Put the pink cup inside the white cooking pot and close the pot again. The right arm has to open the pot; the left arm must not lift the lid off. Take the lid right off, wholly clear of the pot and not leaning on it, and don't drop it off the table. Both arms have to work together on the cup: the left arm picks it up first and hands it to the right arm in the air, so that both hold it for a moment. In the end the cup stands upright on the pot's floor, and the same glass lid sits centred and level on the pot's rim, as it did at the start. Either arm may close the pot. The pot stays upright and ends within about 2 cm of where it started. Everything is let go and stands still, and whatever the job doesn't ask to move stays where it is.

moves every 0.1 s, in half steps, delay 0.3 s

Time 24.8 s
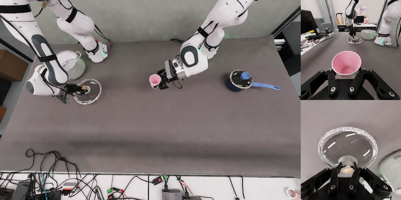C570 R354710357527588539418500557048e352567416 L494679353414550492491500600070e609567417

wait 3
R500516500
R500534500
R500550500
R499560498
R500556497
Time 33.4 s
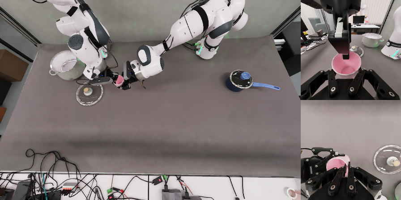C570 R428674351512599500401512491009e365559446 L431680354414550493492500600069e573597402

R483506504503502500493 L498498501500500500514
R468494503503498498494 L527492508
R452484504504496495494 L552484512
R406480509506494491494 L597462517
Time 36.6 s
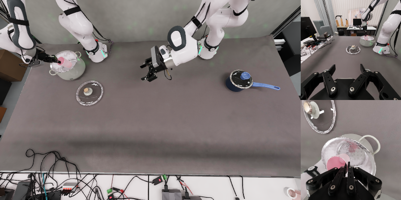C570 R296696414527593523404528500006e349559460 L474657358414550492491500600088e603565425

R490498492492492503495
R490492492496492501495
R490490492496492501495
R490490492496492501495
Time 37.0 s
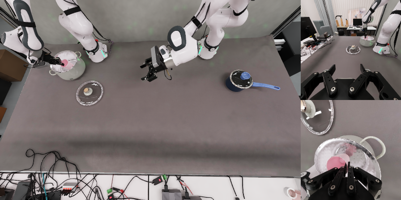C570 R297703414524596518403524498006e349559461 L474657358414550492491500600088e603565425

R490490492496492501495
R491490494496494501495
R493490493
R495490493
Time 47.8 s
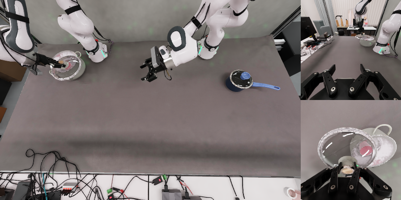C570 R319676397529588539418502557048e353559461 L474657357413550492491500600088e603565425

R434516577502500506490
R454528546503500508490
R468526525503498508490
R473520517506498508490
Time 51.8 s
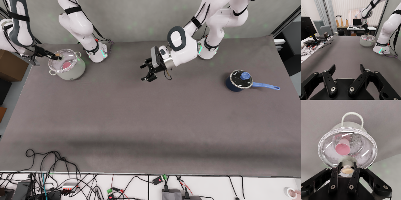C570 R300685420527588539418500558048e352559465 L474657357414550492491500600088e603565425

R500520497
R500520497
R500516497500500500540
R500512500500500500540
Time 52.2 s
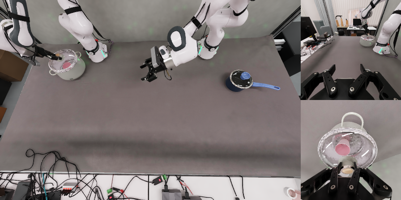C570 R300686420527588539418499557048e352559464 L474657357414550492491500600088e603565425

R499506498499500498540
R499504498499500498532
R493482490499500498520
R486460480499500498507
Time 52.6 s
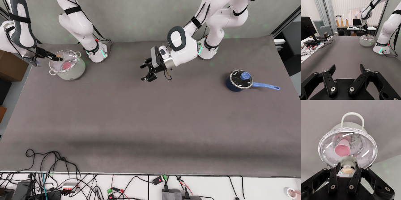C570 R300687420526588539418499557063e352559464 L474657357414550492491500600088e603565425

R478424464
R472396453
R476390451
R480396453
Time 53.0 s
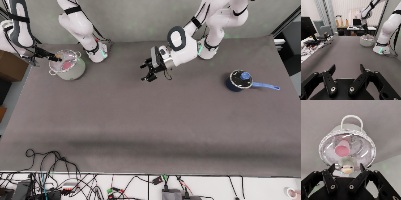C570 R298685418526589538418499558089e351559464 L474657357414550492491500600088e603565425

R488420465
R494438475
R500456483
R502466486501498494500
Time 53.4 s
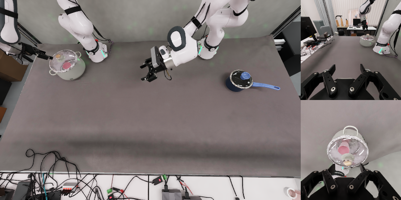C570 R293670411525589538419498558089e351559463 L474657357414550492491500600088e603565425

R505476489501498494500
R507484493501498494500
R508490494501498494500
R509492496500498493500
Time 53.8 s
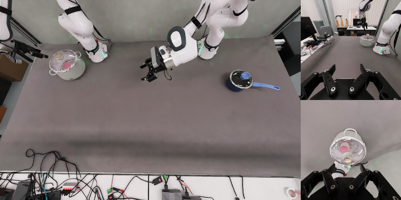C570 R291665410525589538419498558089e351559463 L474657357414550492491500600088e603565425

R509492496500498493500
R509492496500498493500
R507492495
R503494498
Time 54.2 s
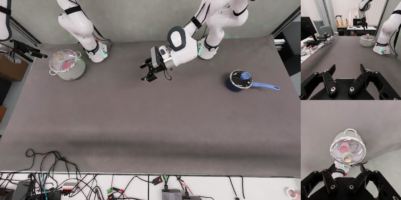C570 R292665409525589538419498558089e351559463 L474657357414550492491500600088e603565425

R500498500
hold
R498500504
hold
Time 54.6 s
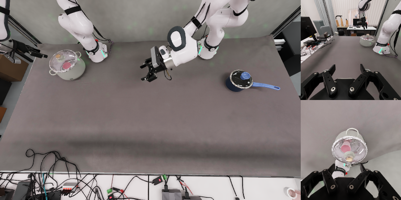C570 R293663408527588539418500557089e351559462 L474657357414550492491500600088e603565425

hold
hold
hold
hold
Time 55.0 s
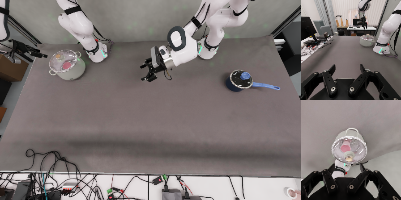C570 R292664409527588539418500557089e351559462 L474657357414550492491500600088e603565425

hold
hold
hold
hold
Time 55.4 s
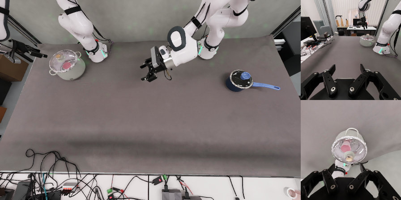C570 R292664409527588539418500557089e351559462 L474657357414550492491500600088e603565425

hold
hold
hold
hold
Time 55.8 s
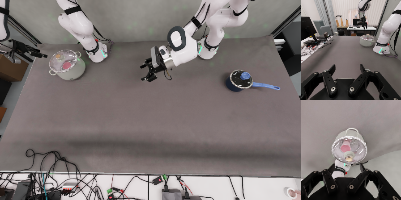C570 R292664409527588539418500557089e351559462 L474657357414550492491500600088e603565425

hold
hold
hold
hold
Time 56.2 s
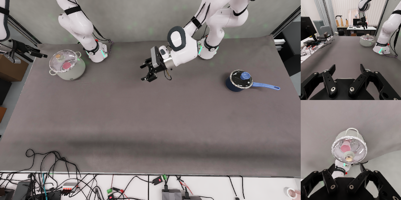C570 R292664409527588539418500557089e351559462 L474657357414550492491500600088e603565425

done
